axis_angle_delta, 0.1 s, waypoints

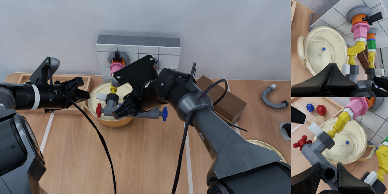R 293 25 164, 41 47 -78, 70 -72 -6, 26. L 320 158 152, 56 -59 -58, 4 -68 73, 0. Camera -133 -41 702, 64 4 -77, 6 -100 0

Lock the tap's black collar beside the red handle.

right position: 1.6 0.1 0.2; rotation: 0.71 0.62 -0.33 2.0; gripper: 0.0
left position: 0.1 0.0 0.1; rotation: -0.85 -0.53 0.06 0.8
